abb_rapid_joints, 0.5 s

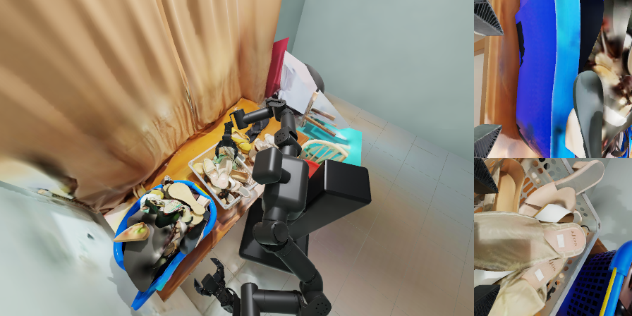R joints -47 -78 59 -109 -34 3 69, 364 -200 178, -15 69 -71, 97 22 1, 108. L joints 58 24 58 -137 33 33 -46, 266 430 169, 75 -32 -58, -39 -92 1, 108. Camera 95 383 1259, 16 -50 -85, -95 -30 0
T_ROB_R: MoveAbsJ [-46.7,-77.7,58.7,-109.0,-34.1,3.2,69.0], vmax, fine, tool0;
T_ROB_R: g_MoveTo 108.0;
T_ROB_L: MoveAbsJ [57.8,23.7,57.7,-137.1,33.4,33.2,-45.9], vmax, fine, tool0;
T_ROB_L: g_MoveTo 108.0;

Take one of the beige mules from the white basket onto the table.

T_ROB_R: MoveAbsJ [-44.1,-73.2,61.6,-111.7,-30.4,6.9,62.0], vmax, fine, tool0;
